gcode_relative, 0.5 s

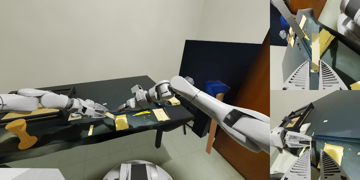R 328 123 132, 30 73 -61, 57 -66 -49, 29. L 352 224 96, 51 -57 -65, -57 34 -75, 30. Base. Camera -242 24 578, 89 0 -46, 0 -100 0

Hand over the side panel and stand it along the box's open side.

T1 G91 G1 X0.2 Y0.0 Z0.3 A0.0 B0.0 C0.0 S29.1
T2 G91 G1 X5.7 Y-20.1 Z5.4 A-2.1 B-6.7 C-6.4 S23.2
